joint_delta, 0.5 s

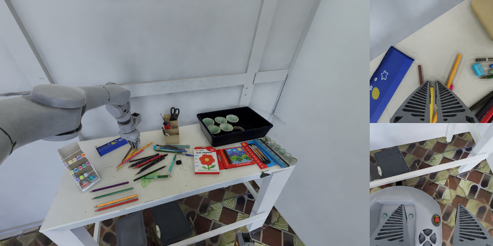R joints -82 1 -1 -102 0 -54 0, 242 -213 -279, 26 2 -96, 1 -100 -2, 119. L joints -33 23 113 -34 -89 57 -11, 685 312 19, 24 5 -97, -32 -94 -12, 13. Base. Camera 54 23 647, 81 0 -59, -1 -100 -1

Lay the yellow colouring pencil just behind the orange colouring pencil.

L490562489404470495562499
